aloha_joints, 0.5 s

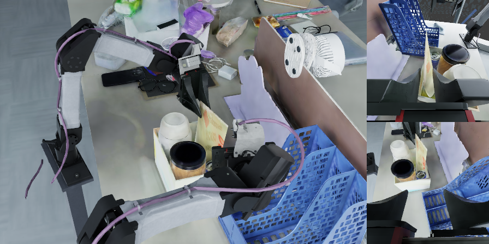R joints 1 67 59 -26 -61 -32, 292 -165 256, 39 88 -28, 92 -40 1, 87. L joints -7 100 70 -7 83 36, 360 98 209, -2 -100 -8, -100 2 1, 27. Camera -184 -772 1034, 37 67 -65, 88 -48 0
[-0.123, 1.746, 1.220, -0.124, 1.445, 0.632, 0.32, 0.021, 1.171, 1.026, -0.459, -1.059, -0.554, 1.00]

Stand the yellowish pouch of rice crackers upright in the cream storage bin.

[-0.021, 1.386, 1.107, -0.184, 1.265, 0.436, 0.66, 0.021, 1.171, 1.026, -0.459, -1.059, -0.554, 1.00]
